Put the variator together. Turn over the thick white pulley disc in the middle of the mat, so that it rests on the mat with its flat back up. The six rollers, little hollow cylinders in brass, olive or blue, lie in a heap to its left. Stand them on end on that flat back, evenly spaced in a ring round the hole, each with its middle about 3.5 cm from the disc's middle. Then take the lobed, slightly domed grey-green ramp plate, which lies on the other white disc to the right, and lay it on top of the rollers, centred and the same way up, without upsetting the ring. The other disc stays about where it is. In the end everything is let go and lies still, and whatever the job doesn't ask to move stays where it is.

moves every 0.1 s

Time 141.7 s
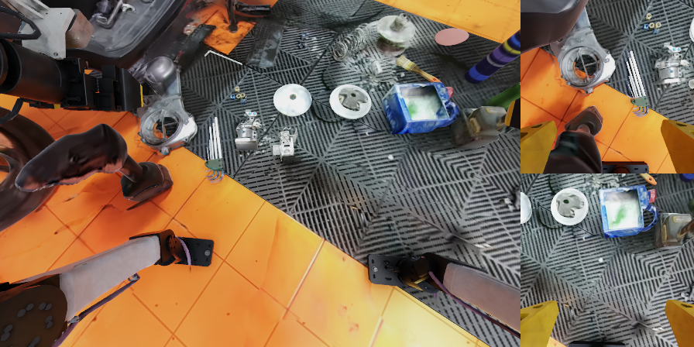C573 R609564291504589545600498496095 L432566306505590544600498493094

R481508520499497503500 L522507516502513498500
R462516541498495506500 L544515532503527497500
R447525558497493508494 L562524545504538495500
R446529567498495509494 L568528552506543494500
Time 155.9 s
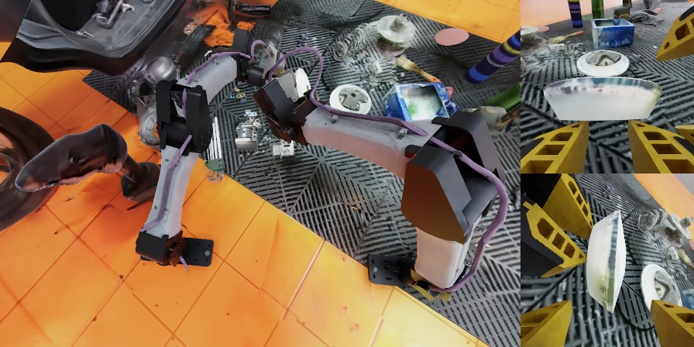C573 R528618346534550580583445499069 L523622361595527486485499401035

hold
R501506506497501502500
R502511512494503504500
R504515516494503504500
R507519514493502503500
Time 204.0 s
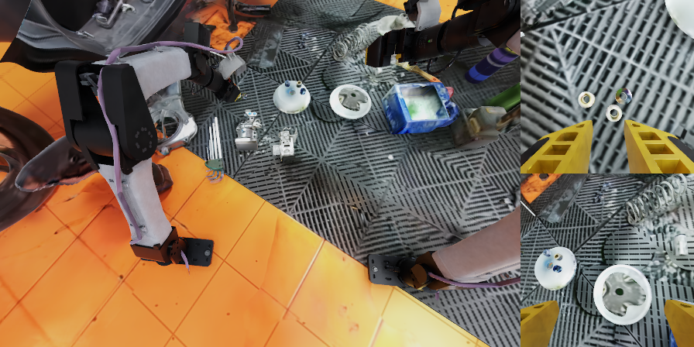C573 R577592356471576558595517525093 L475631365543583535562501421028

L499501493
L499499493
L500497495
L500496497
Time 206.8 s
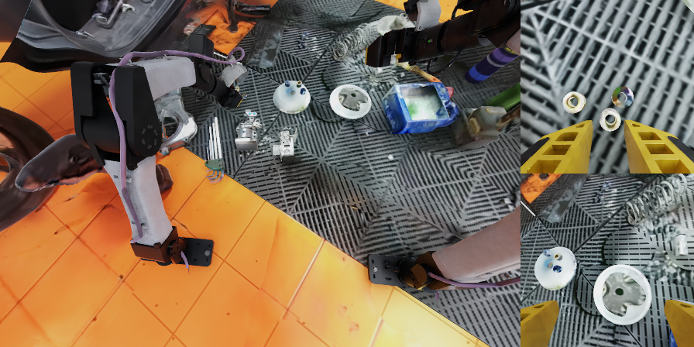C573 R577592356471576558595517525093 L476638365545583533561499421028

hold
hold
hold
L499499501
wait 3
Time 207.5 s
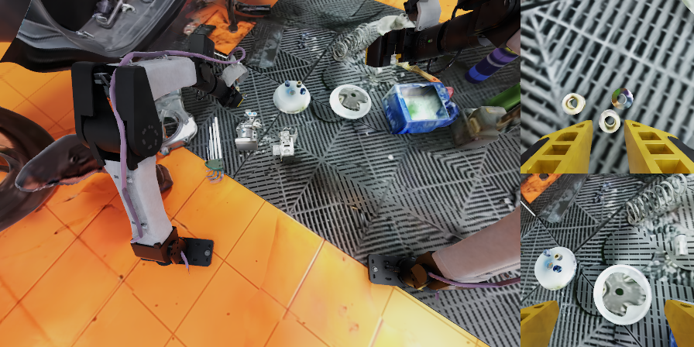C573 R577592356471576558595517525093 L476638365544583534561499421028

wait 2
L502498502
L504498504
L504498504
L504499504
L502501502
L501502501
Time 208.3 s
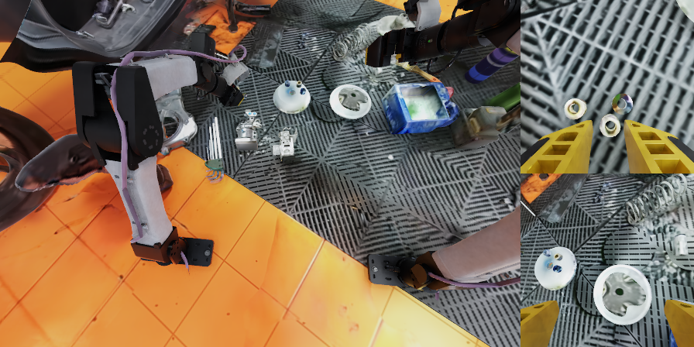C573 R577592356471576558595517525093 L477637366544583534561500421028

L501502501
hold
hold
hold
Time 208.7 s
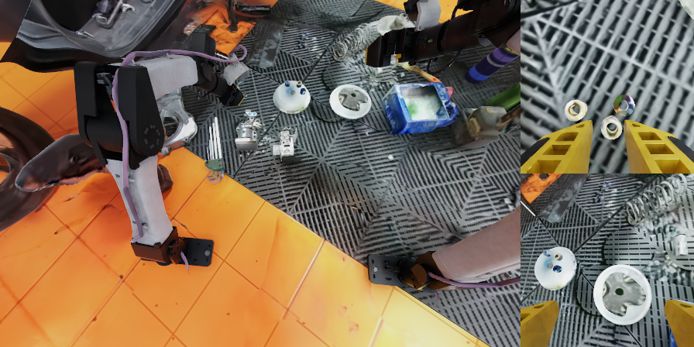C573 R577592356471576558595517525093 L477637366544583534561500421028

hold
hold
hold
hold
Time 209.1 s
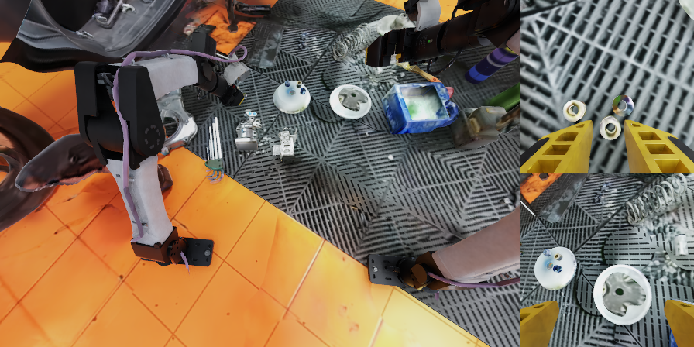C573 R577592356471576558595517525093 L477637366544583534561500421028

L500500500500500500484
L500500500500500500484
L500500500500500500491
L500500500500500500495
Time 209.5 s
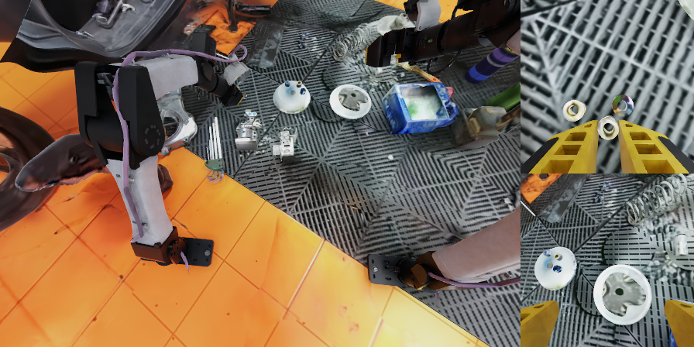C573 R577592356471576558595517525093 L477637366544583534561499421017

L500500500500500500495
L500500500500500500495
L501487500500500500505
L502474500
L503462500
L503454499
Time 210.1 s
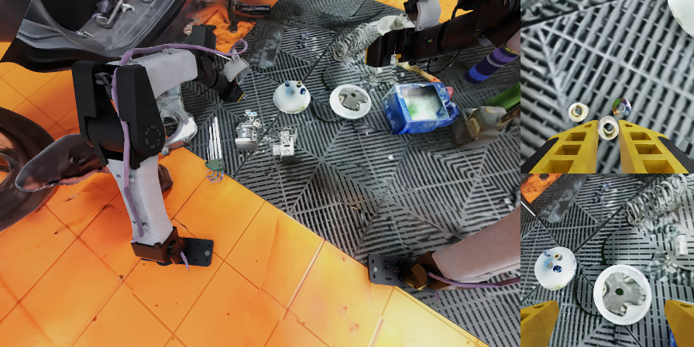C573 R577592356471576558595517525093 L478633366544584532561498421017

L503448497
L502442496
L501451497
L500462497
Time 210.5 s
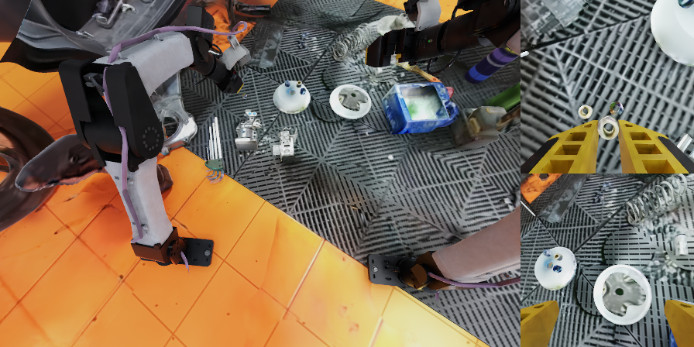C573 R577592356471576558595517525093 L479624367544584532561498421017

L499475496
L499482496
L500481498
L500480499503500499500
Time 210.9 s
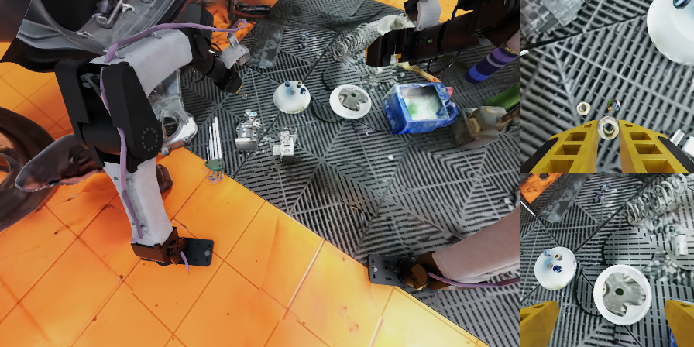C573 R577592356471576558595517525093 L478623366544585531561497421017

L500481500504500499500
L500484501503500499500
L500492500
hold
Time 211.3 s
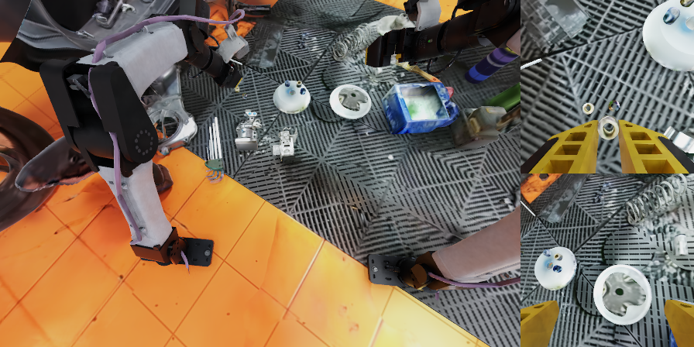C573 R577592356471576558595517525093 L479617366544583534561500421017

L500504500
L500505500
L500504500
L500504500
L500504500
L500504500
L500504500
L500504500
L500504500
L522501495499496500500
L544498490499491500500
L563496486500488501500
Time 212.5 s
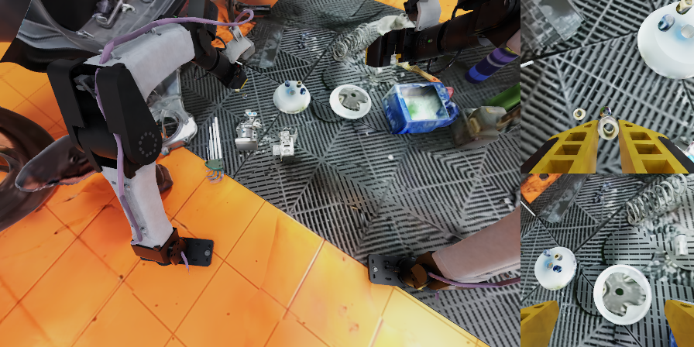C573 R577592356471576558595517525093 L486618364543584533564498423017

L571492484501485501500
L566484488503482501500
L557479494505478500500
L552479498506477500500
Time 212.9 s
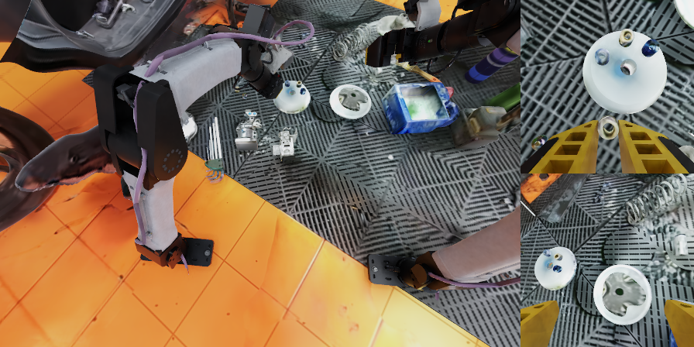C573 R577592356471576558595517525093 L511618355538585535571497430017

L553481501506478500500
L546498501505483500500
L538520499502487502500
L516534500499490504500
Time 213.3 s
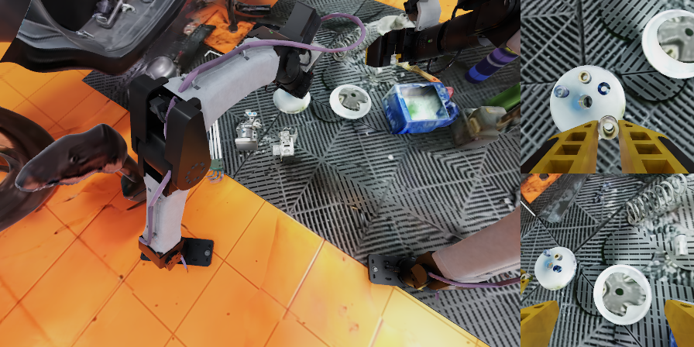C573 R577592356471576558595517525093 L529615352536583542578498438017

L504532506500492503500
L497522510503494502500
L495517511505495501500
L495514509504496501500
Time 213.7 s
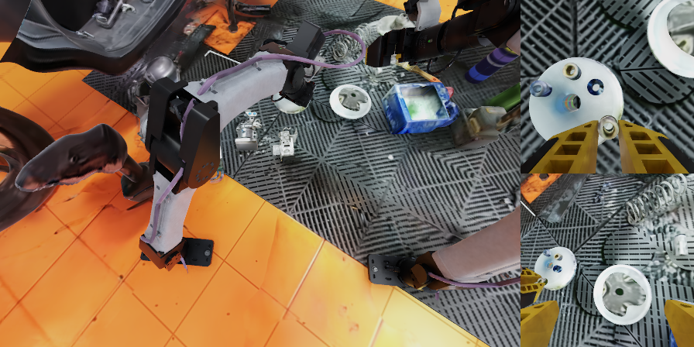C573 R577592356471576558595517525093 L530622351534584542580498440017

L495511508503497501500
L496506509503497501500
L495506508503497501500
L495506507503497502500
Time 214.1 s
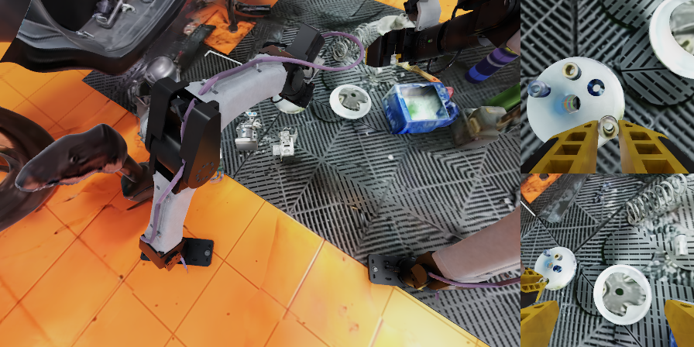C573 R577592356471576558595517525093 L530623352534584543580498441017

L495507506502498502500
L495506505502498502500
L496506503
L497506501
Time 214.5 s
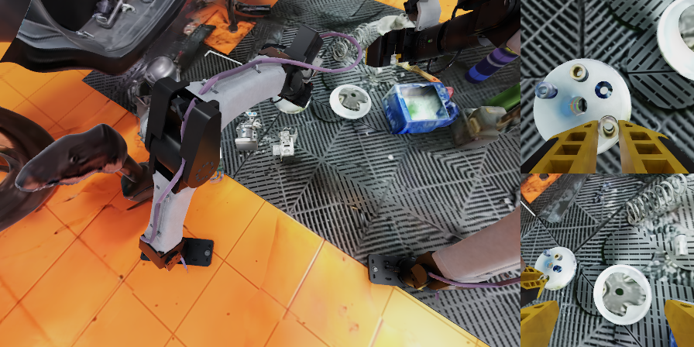C573 R577592356471576558595517525093 L529623353532583545582500442017

L499504500
hold
hold
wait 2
L499504500
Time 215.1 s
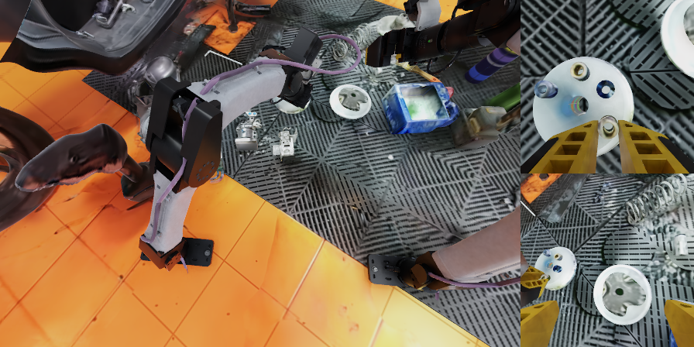C573 R577592356471576558595517525093 L529625354531583546582501443017

L498509501
L498509501
L499505501
L500501501500500500514
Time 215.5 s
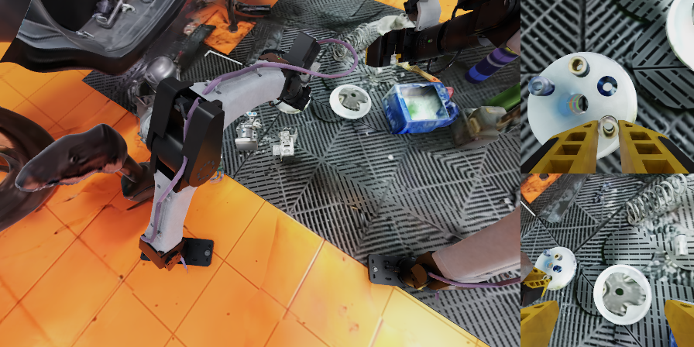C573 R577592356471576558595517525093 L528627354531584545582501443017

L501499501500501499511
L501499501500501499507
hold
hold
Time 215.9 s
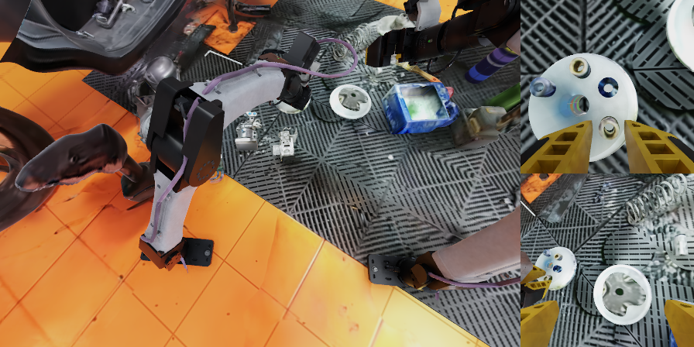C573 R577592356471576558595517525093 L528627354531583546582501443028

hold
L498484495
L495469491
L487454488
L481438486501503500500
L463444497502508498500
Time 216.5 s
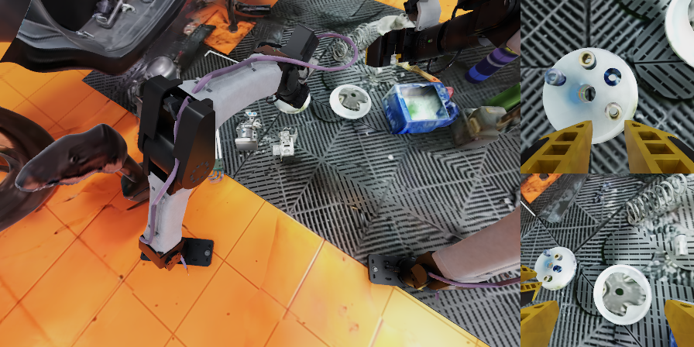C573 R577592356471576558595517525093 L525621352530584544581501442028

L448461507502513498500
L436486514501516499500
L434502516500519500500
L443507514501521499500
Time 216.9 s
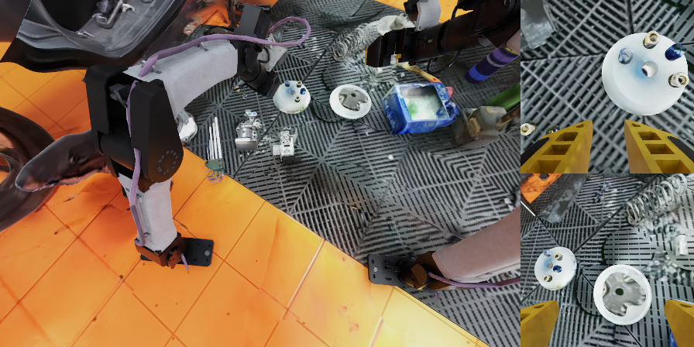C573 R577592356471576558595517525093 L501619359534585540577500436028

L452504513503522498500
L461514511503520497500
L465528509501517498500
L475536505500513498500
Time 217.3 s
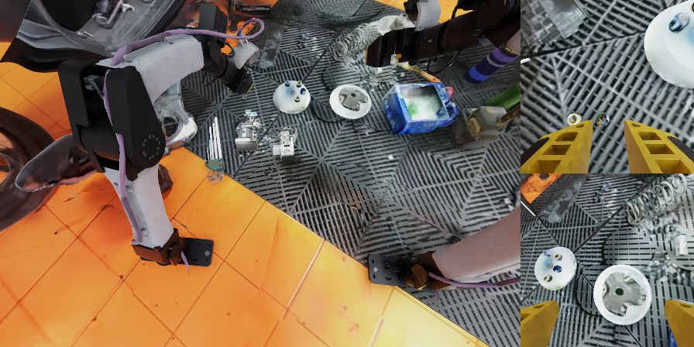C573 R577592356471576558595517525093 L483624366539584538568501427028

L484536501499510498500
L497519498500508498500
L506503499502507497500
L509495500502505497500
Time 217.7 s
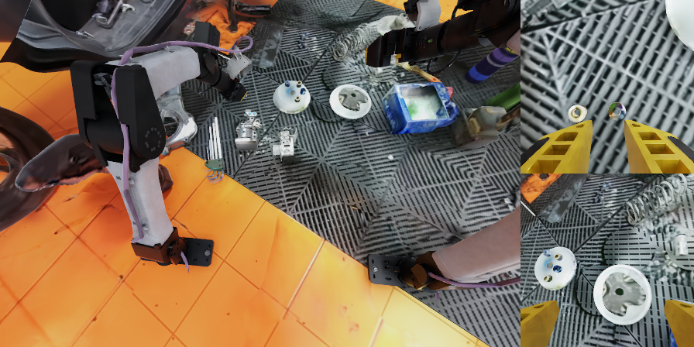C573 R577592356471576558595517525093 L479632366541585534565500424028

L508495499501504497500
L507496497500503498500
L507496497500503498500
L506496498
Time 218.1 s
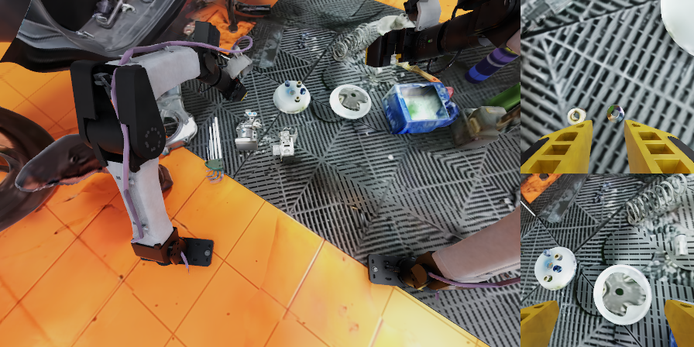C573 R577592356471576558595517525093 L480632366543584534563500422028

L505497498
L504497498
L503497499
L501497499
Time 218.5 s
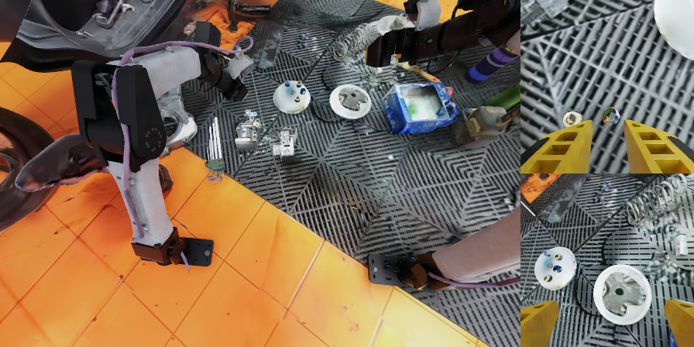C573 R577592356471576558595517525093 L481631366544583534562499421028

L500497500
L499497500
L499497501
L499497501
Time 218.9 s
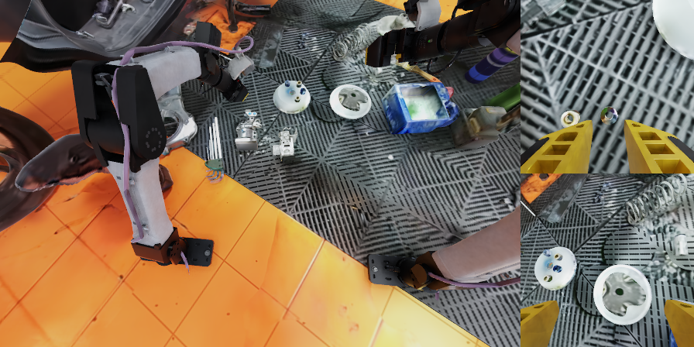C573 R577592356471576558595517525093 L481632365544584533562499421028

L499497502
L500497502
L500497501
L499498501
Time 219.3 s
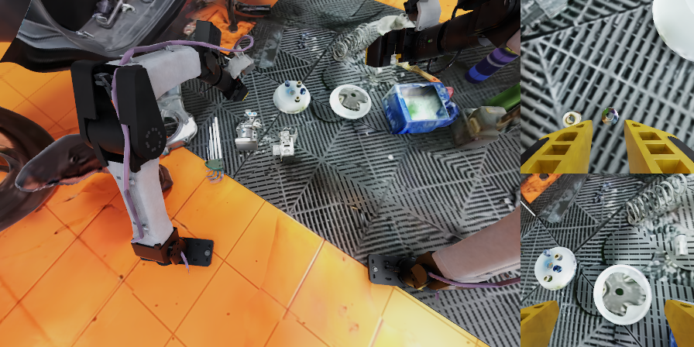C573 R577592356471576558595517525093 L481631366544583533562499421028

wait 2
L502509501
L505519501
L506522502
L506526501
L503527499
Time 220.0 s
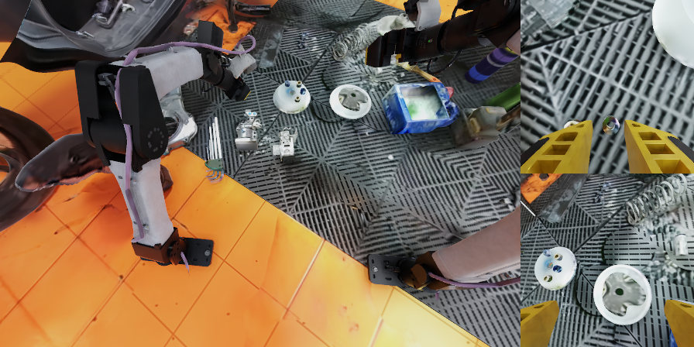C573 R577592356471576558595517525094 L483631367545582536561501421028

L500525497497499501500
L499521496497498501500
L499519496497498501500
L499518496497498501500
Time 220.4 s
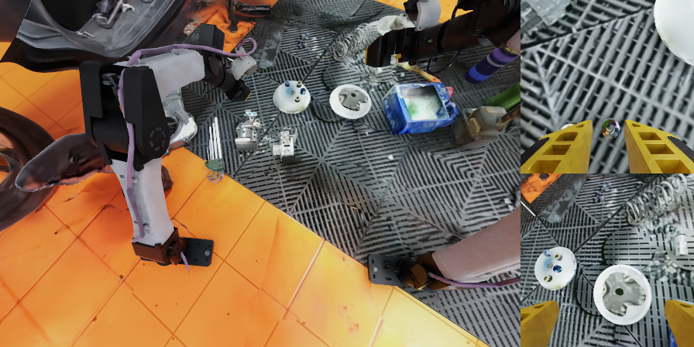C573 R577592356471576558595517525094 L483633367545582535561501421028

L499518496497498501500
L499517496497499501500
L499513497
L499506499
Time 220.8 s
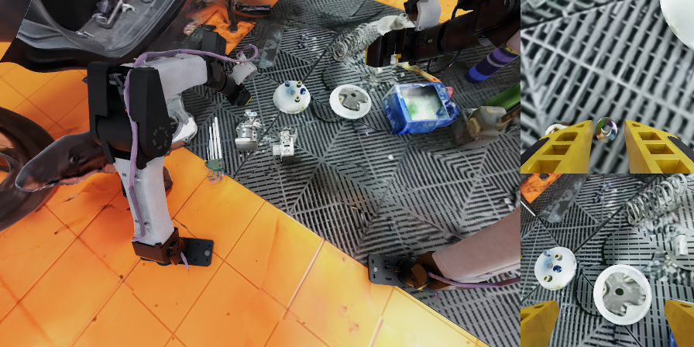C573 R577592356471576558595517525094 L483638366544583533561499421028

hold
L499498501
L500498501
L500498500
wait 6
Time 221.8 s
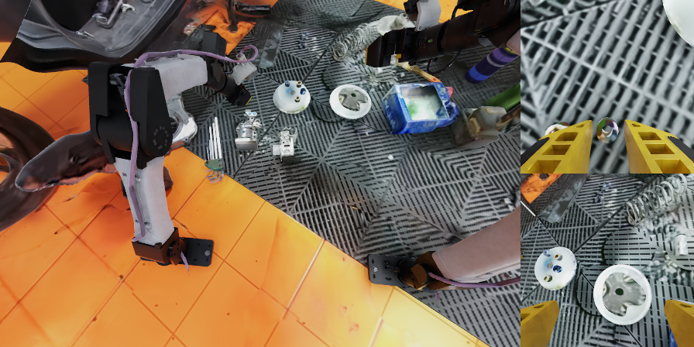C573 R577592356471576558595517525094 L483638366544583534562499421028

L500498500500500500484
L500498500500500500484
L500498500500500500491
L500498500500500500495
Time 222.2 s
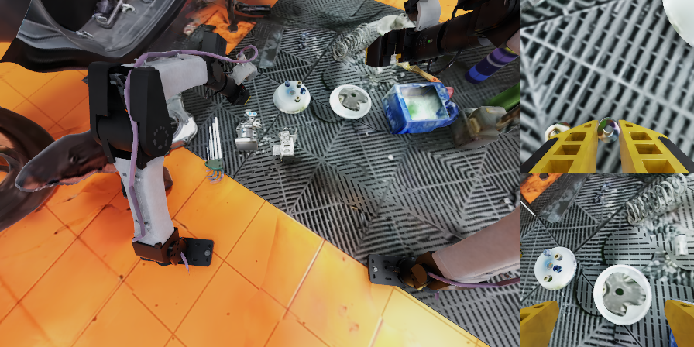C573 R577592356471576558595517525094 L483638366544583534562499421017

L500498500500500500495
L500499500500500500495
L501480500500500500505
L502461500
L506443500500499500500
L511428502503498499500
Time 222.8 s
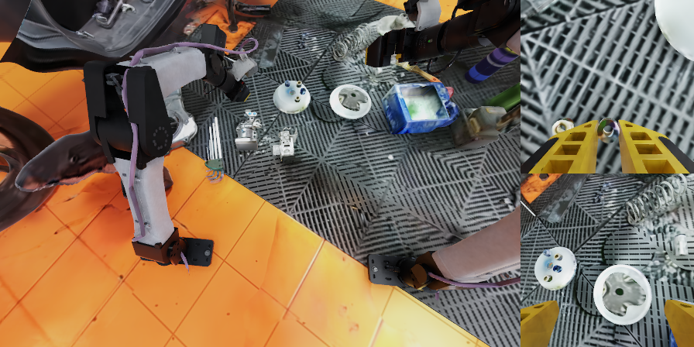C573 R577592356471576558595517525094 L484632366543585532562498421017

L532434499503490499500
L550447494502484499500
L565466491500478499500
L568477491500475499500
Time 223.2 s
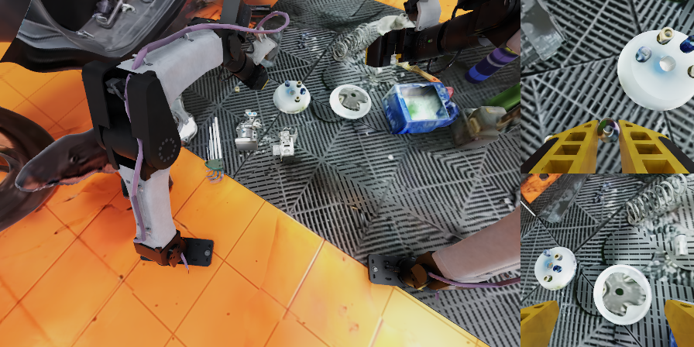C573 R577592356471576558595517525094 L501617363539584538569500428017

L554492498500477499500
L539509505501479500500
L517526508499484501500
L500536510499488502500
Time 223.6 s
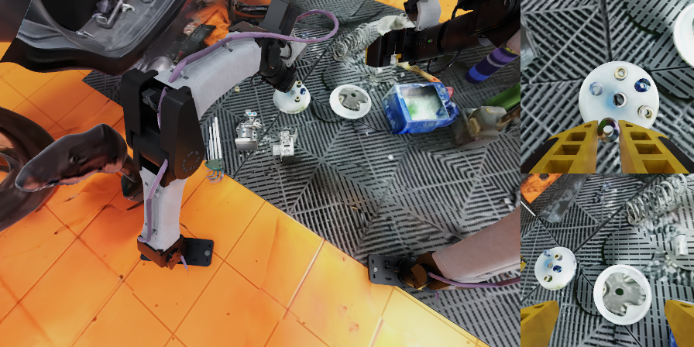C573 R577592356471576558595517525094 L517618360535584542578499438017

L494530511500492501500
L495524511502495500500
L497517511503496499500
L497514509502497499500
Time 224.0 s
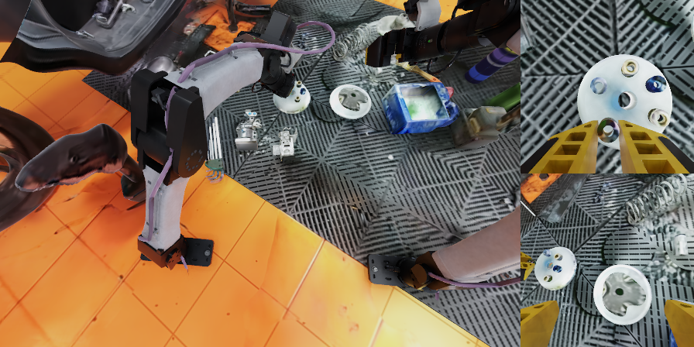C573 R577592356471576558595517525094 L517623361532584543580500440017

L497511508502497500500
L497509508
L496509507
L496510507
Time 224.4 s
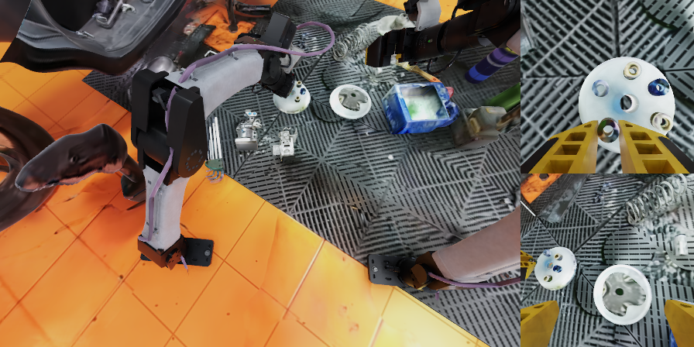C573 R577592356471576558595517525094 L517623362532583545581500441017

L496509505
L497507504
L498503502
hold
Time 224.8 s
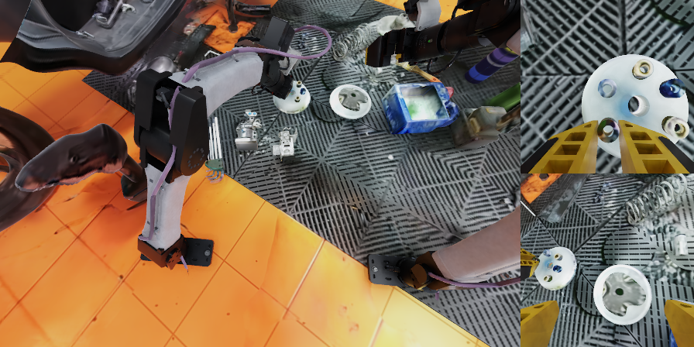C573 R577592356471576558595517525094 L516626363531584545582501443017

hold
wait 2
L500503499
L501507499
L501506499
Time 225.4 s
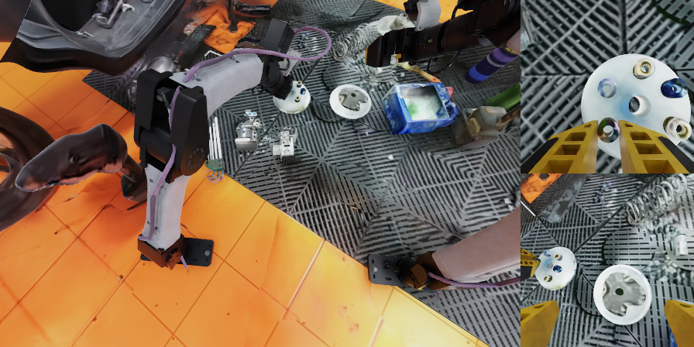C573 R577592356471576558595517525094 L516627363531584545582501443017

L501504500
L501501501500500499514
L501501500500500499510
L501502500499500500506
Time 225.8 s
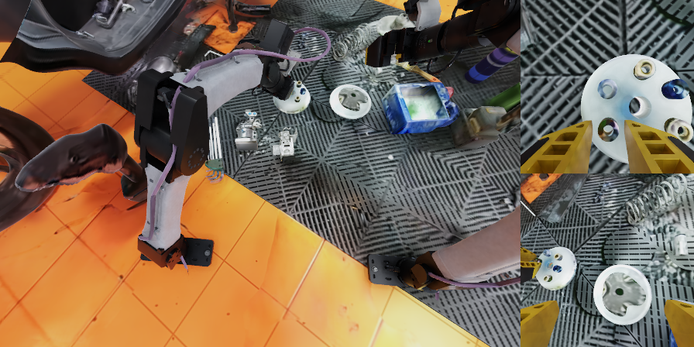C573 R577592356471576558595517525094 L516627363531583546582501443028

hold
hold
hold
L498483496
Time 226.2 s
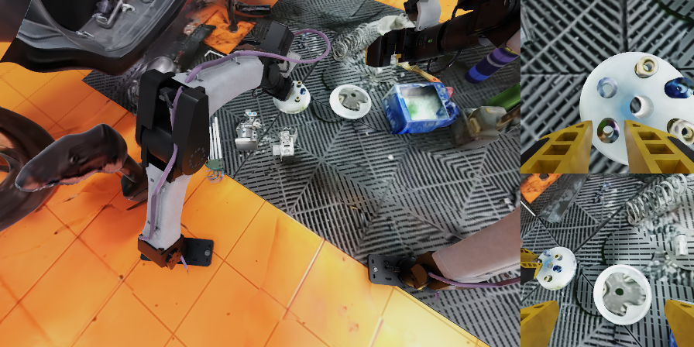C573 R577592356471576558595517525094 L516628363531584545582500443028

L495469492
L491454488
L486438486
L470443497503501498500
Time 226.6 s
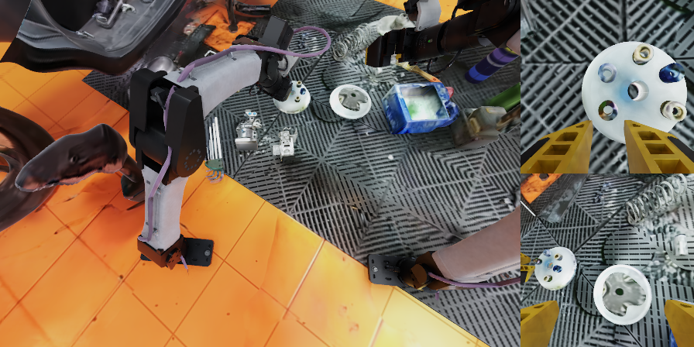C573 R577592356471576558595517525094 L514625360529586542582500443028

L455454509505501497500
L443475518504501498507
L438495518502503499507
L445506516502505500507
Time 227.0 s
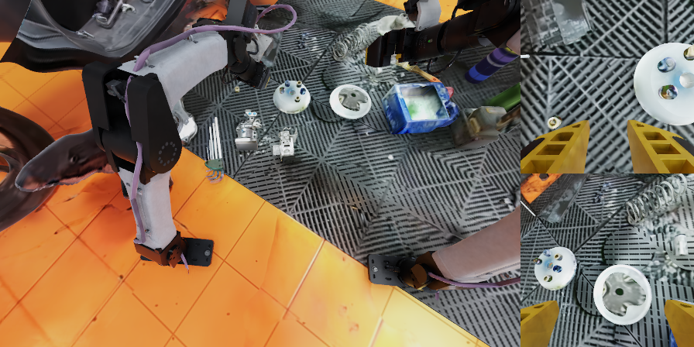C573 R577592356471576558595517525094 L493619366528585544585500448034

L454508515503507499500
L462515515504507498500
L469524515504508498500
L479531510503507498500
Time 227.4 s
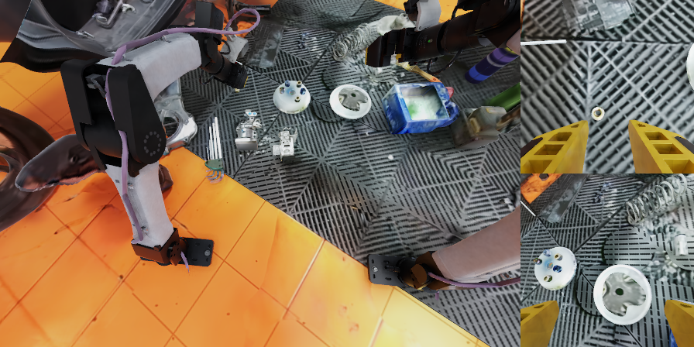C573 R577592356471576558595517525094 L477624372528584546585500447036

L487533507502507499500
L498520503502506499500
L505505503503506498500
L507497502503505498500
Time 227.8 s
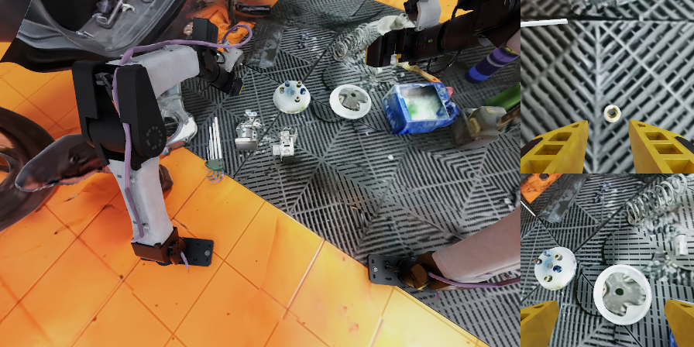C573 R577592356471576558595517525094 L473632373529585545584500446036

L506496501503505498500
L505497500502504499500
L505497500502504499500
L504498499501503499500
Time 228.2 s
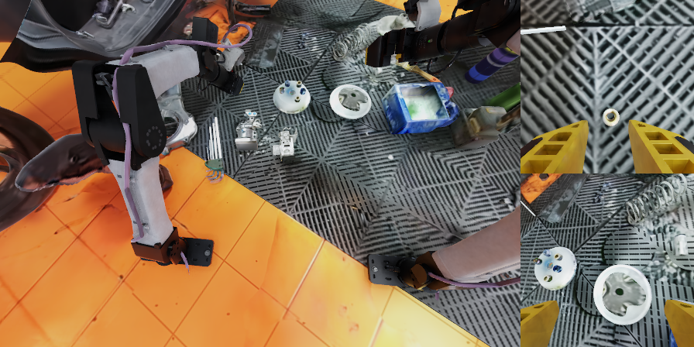C573 R577592356471576558595517525094 L474631373531584545583500444036

L503499498
L502499499
L501498499
L501497500
